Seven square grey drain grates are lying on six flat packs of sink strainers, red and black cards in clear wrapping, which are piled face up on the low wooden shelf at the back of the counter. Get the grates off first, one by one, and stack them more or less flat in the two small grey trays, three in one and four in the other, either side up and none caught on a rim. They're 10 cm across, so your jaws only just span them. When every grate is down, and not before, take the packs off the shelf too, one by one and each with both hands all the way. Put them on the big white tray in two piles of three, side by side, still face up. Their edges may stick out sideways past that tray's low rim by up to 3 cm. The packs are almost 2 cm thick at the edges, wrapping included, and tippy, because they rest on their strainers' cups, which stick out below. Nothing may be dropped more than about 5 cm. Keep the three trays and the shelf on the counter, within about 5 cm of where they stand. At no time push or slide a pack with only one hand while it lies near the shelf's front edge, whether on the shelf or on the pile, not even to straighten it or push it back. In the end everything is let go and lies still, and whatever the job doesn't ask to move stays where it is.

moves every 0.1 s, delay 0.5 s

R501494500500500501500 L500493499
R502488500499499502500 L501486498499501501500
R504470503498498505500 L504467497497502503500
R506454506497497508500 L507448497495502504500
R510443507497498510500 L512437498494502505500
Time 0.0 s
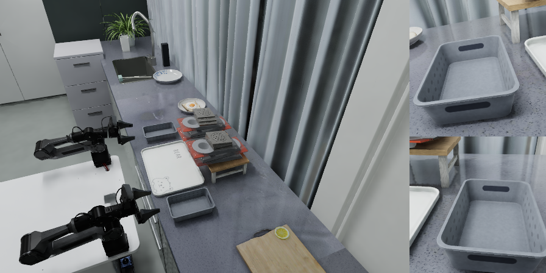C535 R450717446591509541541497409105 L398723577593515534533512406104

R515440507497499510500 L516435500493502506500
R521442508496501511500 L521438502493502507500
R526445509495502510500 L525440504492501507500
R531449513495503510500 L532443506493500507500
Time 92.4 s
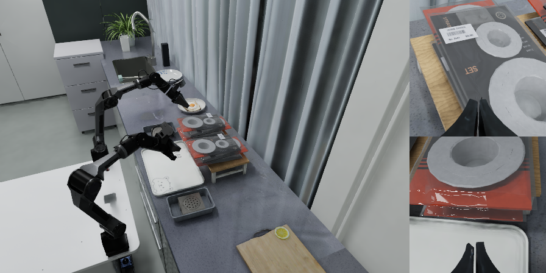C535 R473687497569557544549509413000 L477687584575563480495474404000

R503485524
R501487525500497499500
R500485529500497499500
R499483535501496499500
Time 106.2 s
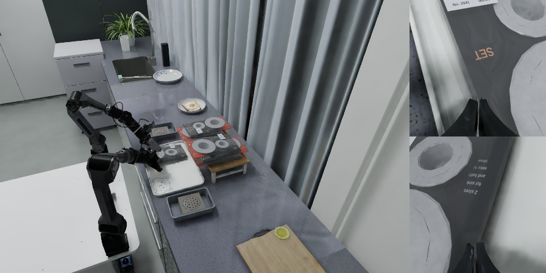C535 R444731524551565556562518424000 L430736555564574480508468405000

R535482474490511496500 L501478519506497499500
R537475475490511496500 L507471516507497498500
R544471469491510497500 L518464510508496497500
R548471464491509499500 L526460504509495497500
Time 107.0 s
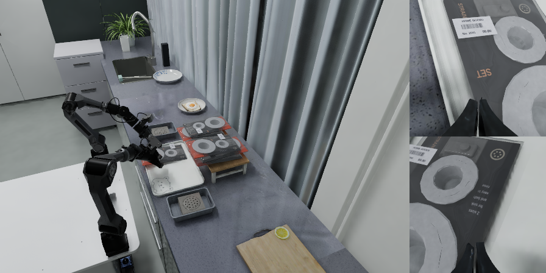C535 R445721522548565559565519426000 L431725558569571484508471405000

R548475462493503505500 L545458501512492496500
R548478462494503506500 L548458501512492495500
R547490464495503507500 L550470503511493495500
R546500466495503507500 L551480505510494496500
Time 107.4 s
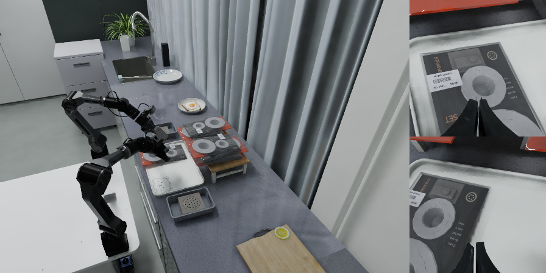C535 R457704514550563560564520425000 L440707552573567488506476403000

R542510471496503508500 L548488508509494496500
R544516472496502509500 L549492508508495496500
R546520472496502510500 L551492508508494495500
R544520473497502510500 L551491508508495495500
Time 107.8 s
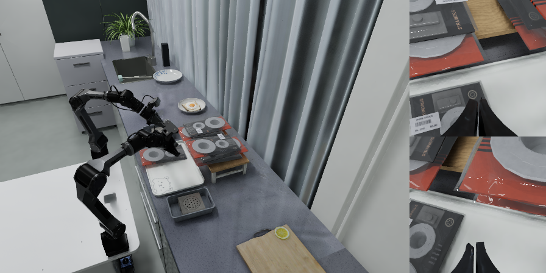C535 R470689505550562560564521426000 L450691544576565493508481402000

R544519474498501510500 L552491509508495495500
R544518474499501510500 L552490510507495495500
R538517477499501510500 L546490513507494494500
R534517487500500509500 L543494515507495495500
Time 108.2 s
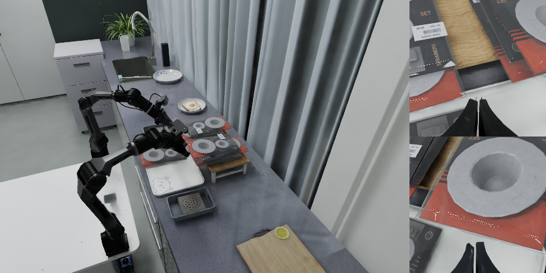C535 R481684497550562560564520426000 L462686538576565495508483402000

R531516496501499508500 L540495517506496495500
R526516499501500508500 L534495521506496495500
R522517501501500508500 L530497523506496495500
R519517501501500508500 L527496526506496495500
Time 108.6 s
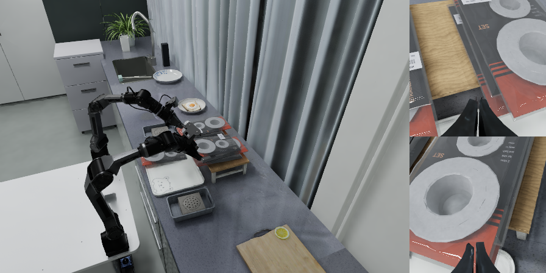C535 R492683491550563560564520426000 L473685532576565495508483402000

R517517501500500508500 L526495528506496495500
R514517501501500508500 L524494529506495495500
R512516501501500508500 L522493531505495494500
R510517499500500508500 L519492533505494494500
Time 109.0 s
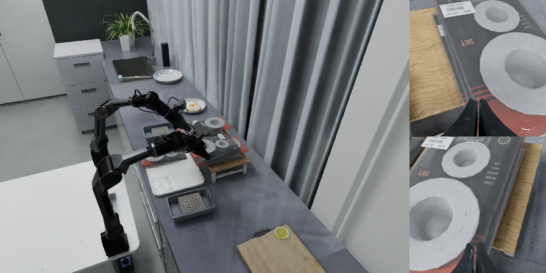C535 R501682491550562561566519427000 L483686527575566493507482402000

R511516499500500508500 L520491533505494494500
R511516499501500508500 L521491532506494494500
R512517499500500508500 L521492532506494494500
R510518497500501509500 L518491533506494493500
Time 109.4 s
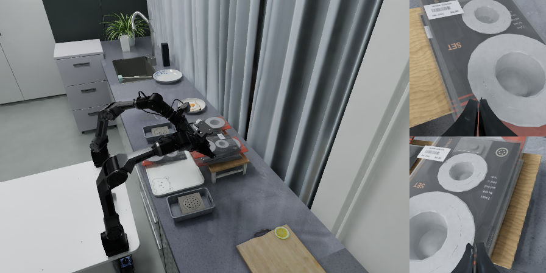C535 R505682493551561561566518427000 L487688524573568490504482402000

R508518495500501509500 L516490534506493493500
R506518493500501509500 L515488535505493493500
R506517492500501509500 L515488535505493493500
R506517492500501509500 L515488535506493493500
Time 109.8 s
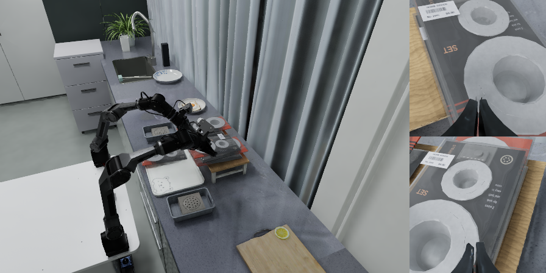C535 R507682496550560562567518428000 L489689523572568489503481402000

R506517492500501509500 L515487536506493493500
R505515493500501508500 L513489531505494493500
R503508495501501505500 L509491521504496494500
R501503497 L505494510503498496500
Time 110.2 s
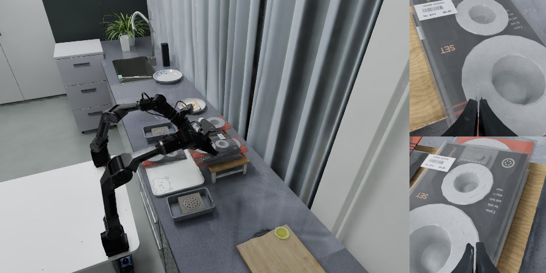C535 R507682497550560563568518429000 L489690523572569489502481402000

L501496503
L499497500
L499498499
L499498498
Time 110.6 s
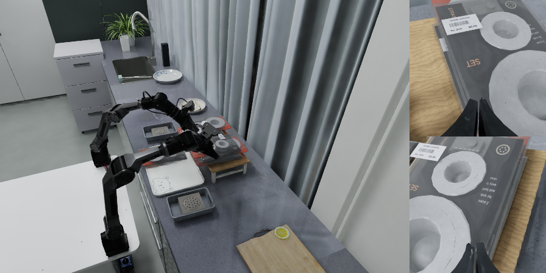C535 R508686495546564562566521428000 L492688530575566494507484402000

L499499498
hold
hold
hold
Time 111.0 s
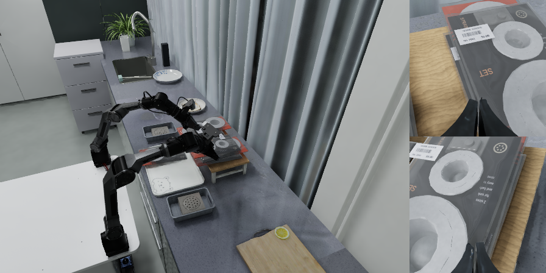C535 R509686495546563562566523428000 L493688532576565497508486401000

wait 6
R501502501 L502503500
R502505501 L503506501
R506513502500501500500 L508514502500499500500
R509517503 L511518503
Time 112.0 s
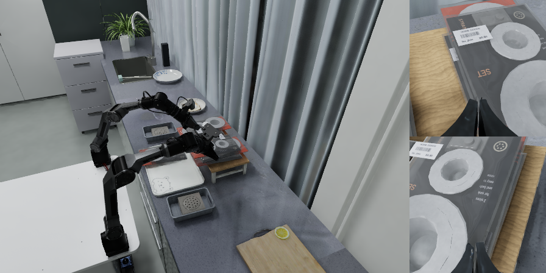C535 R509687495546564562566523428000 L493687532576565497507486401000

R510515504500502499500 L511516504500498500500
R509516504 L510517505
R508516505 L509518505
R506515505 L508517505500498501500
R505512505 L507514504
R503511506 L505513504
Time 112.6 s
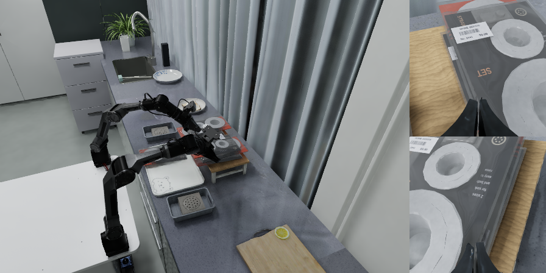C535 R509689495545564562566523428000 L494690532576564497507486401000

R502511506 L504513503
R502510506 L503512503
R501510505 L502509503
R501509505 L501507504
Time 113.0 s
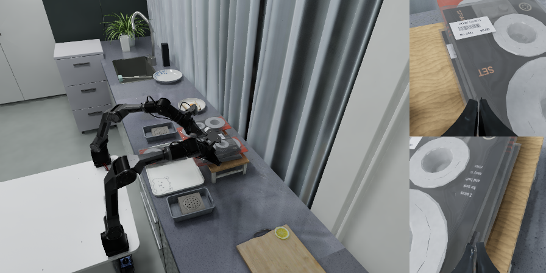C535 R511694495546564561565523427000 L497695532576564497508487401000

R501507505 L501503504
R501504505 L501499504
R500503505 L501497504
R500503505 L500497504
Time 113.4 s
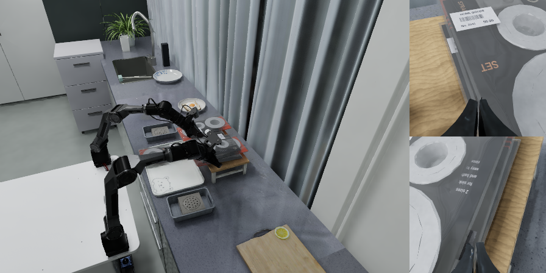C535 R511697495547564561564523427000 L497699532576565498508487401000

R501503503 L500497504
R500502502 L500497503
L500499502
hold
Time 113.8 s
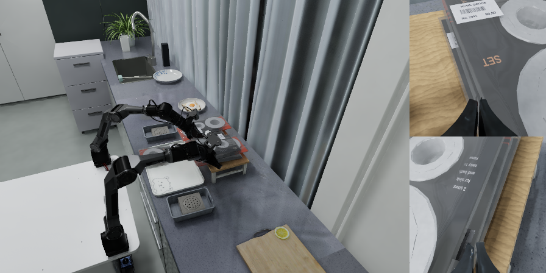C535 R512698496547564561564523427000 L498701532576565498509487401000

hold
hold
hold
hold
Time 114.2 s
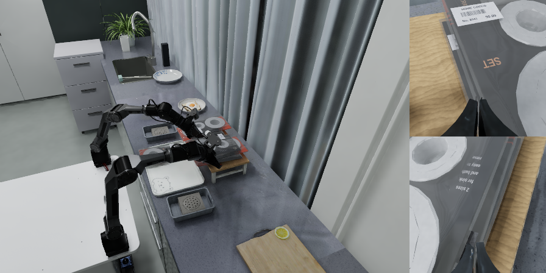C535 R511699497546564561565523427000 L498700532576565498509487401000

R500500501
R499500502 L500500498
R496500506500499500500 L499500494499501500500
R493500509501498500500 L499499489499502499500
R492500510501497501500 L499499485499503499500
R491499511501497501500 L498498480498504499500
R492498509 L498499482499504499500
R492498509 L498498482499504499500
R493498508 L498499482498504499500
R493498508 L498498482498504499500
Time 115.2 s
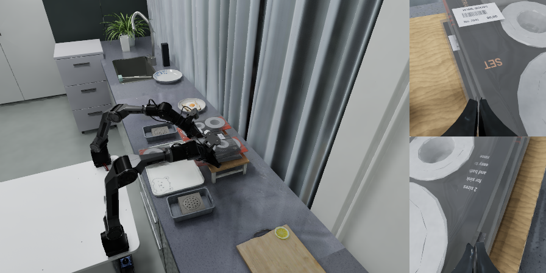C535 R510699498546564562566523428000 L498700532576565498509486401000

R492498507 L498499482498504499500
R493498507 L498499482498504499500
R493498508 L498498482498503499500
R493498507 L499498483499503499500
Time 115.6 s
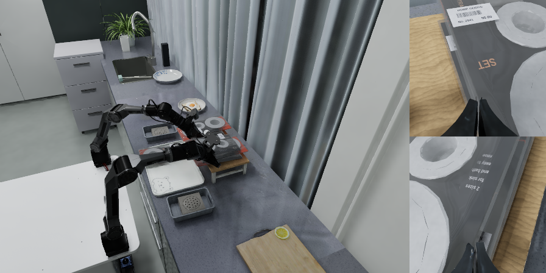C535 R510699499546564562566523428000 L498700531576564498509486401000

R493498506 L498498484499503499500
R493497506 L498497485499503499500
R492494505 L497494487499503498500
R491490503501498499500 L495490487500502498500
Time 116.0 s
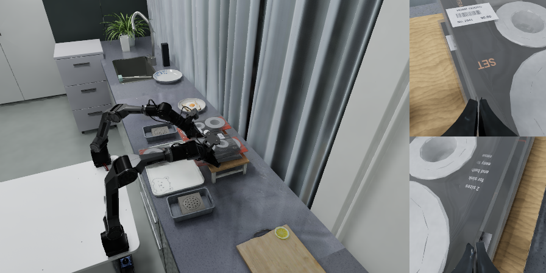C535 R510700499546564562566523428000 L497700531576564498509486401000

R490484501501498497500 L493485488500502497500
R489480500502498496500 L492482488500502496500
R489481500502498497500 L493483490500502496500
R490485500501498497500 L494486491500501497500
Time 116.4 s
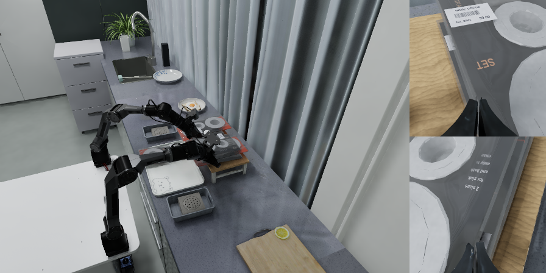C535 R510700499546564562565523428000 L497700531577564498508487401000

R493491501 L497493492
R494496502 L498498492
R495498502 L499501493
R496499502 L500502493
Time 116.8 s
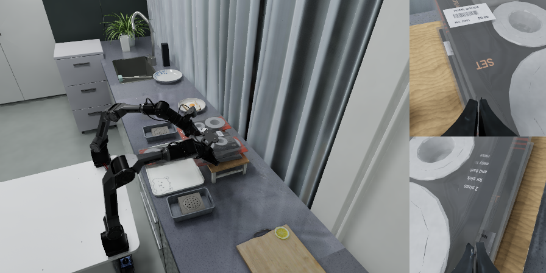C535 R509695498548562563566522428000 L496695530578562498507487401000

R496499502 L500502493
R496499503 L500501493
R496499502 L500501493
R496499502 L500501494
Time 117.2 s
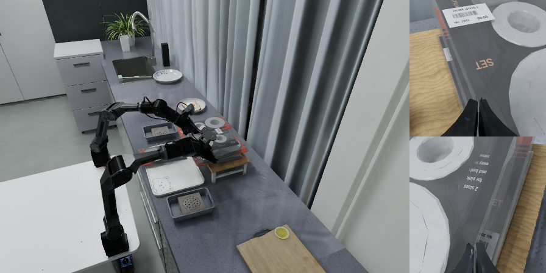C535 R508692498549560563567521428000 L495692530580560498507488401000

R496499503 L500501494
R496499502 L500501494
R496499502 L500501494
R496499503 L500501494
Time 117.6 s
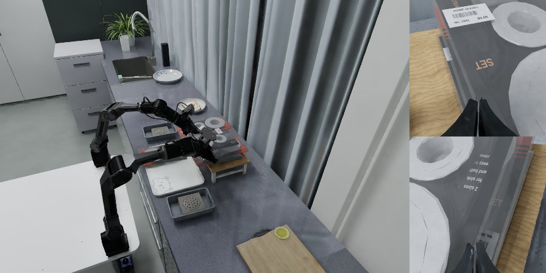C535 R508692498549560563567521428000 L495692529580560498507488401000

R497499503 L500501494
R497499503 L501501494
R496499503 L501501494
R496499503 L500501494
R497499503 L500501494
R492501501 L496502493
R487502498 L491503491
R475504493500499501500 L479504488
R466504490500500501500 L470504486
R472502493 L476502488501501498500
R472502492 L475502488
R469505490500501500500 L473504487
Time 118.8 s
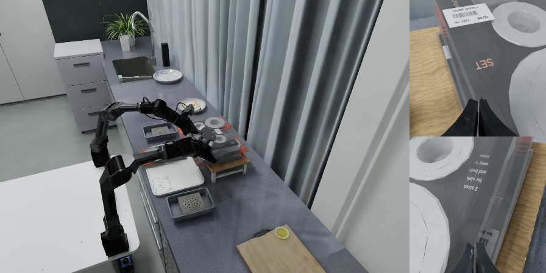C535 R507693497549561563567521428000 L493693529579561498508487401000

R472507490 L475506488
R471507490500502501500 L474506488
R469508488 L472507487502501498500
R475509489 L477507488
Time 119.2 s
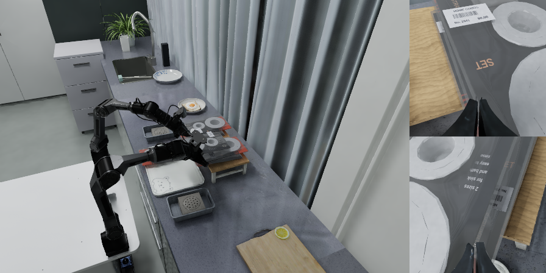C535 R496694493548562562567520428000 L483694525579562498507488401000

R475509489499503501500 L475507488
R472510488499503501500 L473509488503500499500
R477510490499503502500 L476509490503500500500
R477512490499503502500 L475511490504500500500
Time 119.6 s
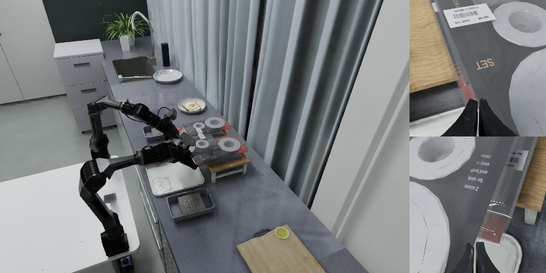C535 R485694490549561562567520428000 L472695521579561498507488401000

R475514490498503502500 L473514490504500500500
R480515491498503502500 L478515491505500500500
R481517491498503503500 L478518491505499501500
R480520492497503503500 L476521491505498502500
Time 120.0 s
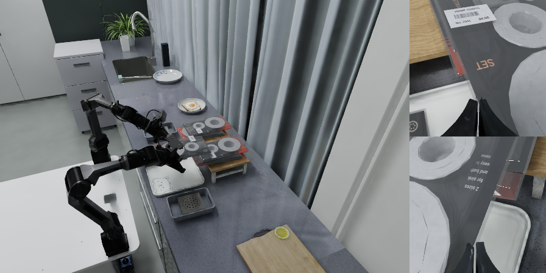C535 R473695485550561562566520427000 L460695517580561498507487401000

R484519494497503503500 L481520493505498502500
R488527495497503504500 L486528496505499502500
R491535496497503504500 L489535498505499502500
R499529498497503503500 L497530500505499501500
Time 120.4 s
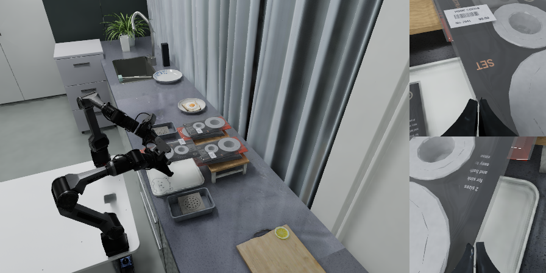C535 R461696481550561561566520427000 L449697513579561497507486401000

R507531500498504502500 L504533502505499501500
R512535501498504501500 L509537505505499501500
R514534501498503501500 L510536506505499501500
R519535503497503501500 L517537510505498501500
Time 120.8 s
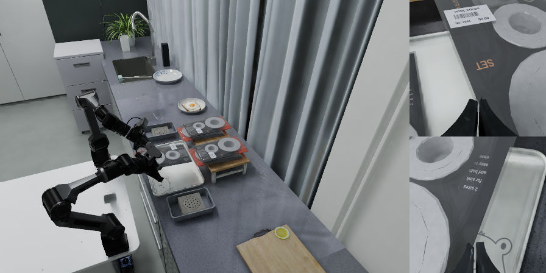C535 R451702478547565560565521427000 L439702510576564497508486401000

R524536505497503501500 L524538514506498501500
R533533508497503501500 L533536517507499500500
R538530509497502502500 L538532519507499500500
R539526510497501502500 L540527519507500500500
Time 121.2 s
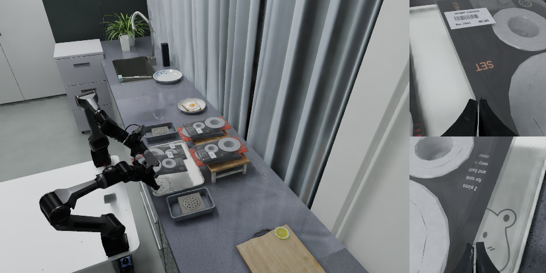C535 R447713476543569558564523426000 L435712508574567495508483402000

R536525510497500502500 L538525518506500500500
R528525507497500503500 L530524515506500499500
R520525504496500505500 L523524513507500499500
R512526501496500507500 L516526511506500499500
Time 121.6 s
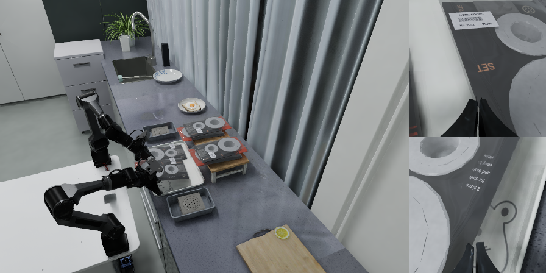C535 R449722478540570559564524427000 L439721511573568494510481402000

R506527500495499509500 L512527510506499500500
R504527498495499509500 L510526513506498500500
R503527496495500510500 L509526516507497500500
R506523491495501508500 L509523526509495500500
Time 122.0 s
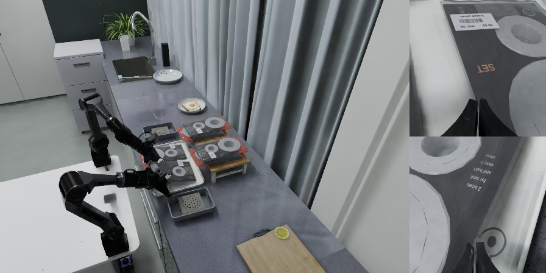C535 R457728482539571559564526427000 L447726514573568495509482402000

R509521486495503506500 L509520536511492501500
R511515483496503504500 L508514543512490502500
R511511480496503504500 L507511550513489502500
R511501481497503502500 L506501550513489503500
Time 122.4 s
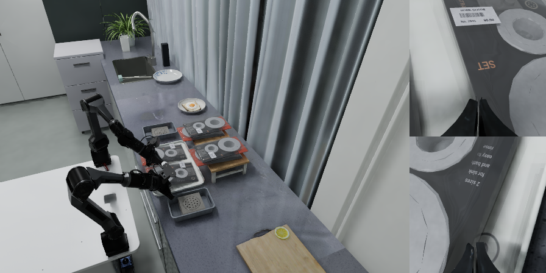C535 R459733482536574557562527427000 L448732515573568494509482402000

R511489483498503499500 L505491546512489503500
R514476487498502496500 L507479542511490503500
R518468489499503494500 L511470539511490503500
R527461491499504495500 L520463542512489502500
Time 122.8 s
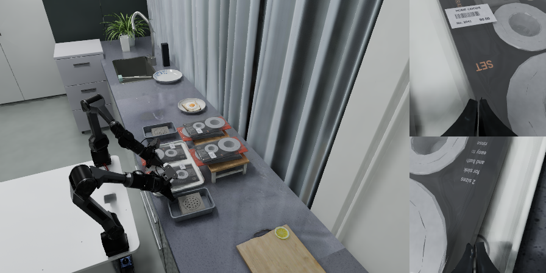C535 R460735481535574557561528426000 L448734515573568492507481402000

R535456492499504496500 L526460544512489501500
R542451492499504497500 L531458544512490500500
R546450492499505497500 L533456544512491500500
R550459493499505498500 L536462544511491501500
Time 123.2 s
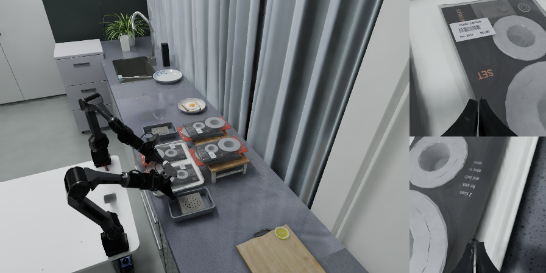C535 R462727479539571558562526426000 L448727516573567491506480402000

R553467493498506499500 L539471544511491503500
R556482494497506501500 L542489544509492505500
R558494495497506502500 L544501544508493506500
R551503493497506502500 L536511540507493506500
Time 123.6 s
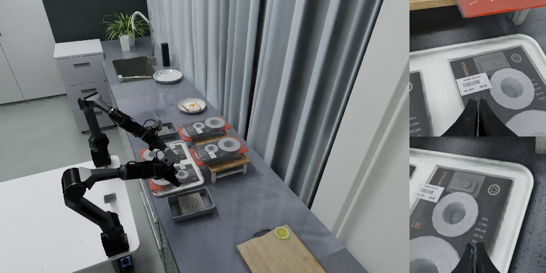C535 R470707481545564562565524428000 L456707519577563494507482402000

R552506494498506502500 L537513540507493506500
R555504494498506501500 L539510540506493506500
R550503493498506500500 L535509539505494505500
R551503495498505500500 L536509539504495505500
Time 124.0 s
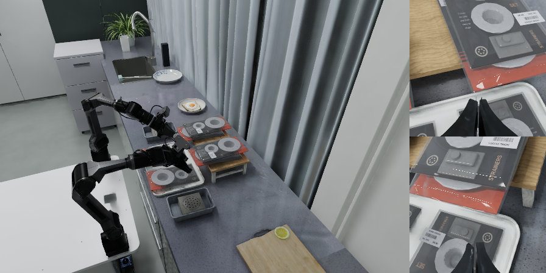C535 R482692484548561563566522428000 L468692524580559496508484402000

R551503497498505500500 L537509537503495505500
R543505493498505500500 L529510533503495505500
R538508495499505501500 L525513528503496505500
R534509498499504501500 L523513524503497504500
